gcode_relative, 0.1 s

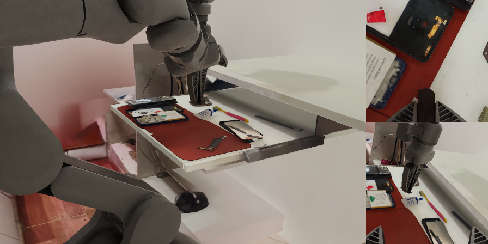R 383 -210 224, 67 62 -40, 74 -59 32, 93. L 588 75 55, 0 0 -100, 95 31 0, 17. Camera -140 -875 389, 55 77 -33, 82 -58 0

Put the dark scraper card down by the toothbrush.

T1 G91 G1 X0.0 Y0.0 Z0.0 A0.0 B0.0 C0.0 S94.9
T2 G91 G1 X3.6 Y6.4 Z-3.2 A0.0 B0.0 C0.0 S13.5
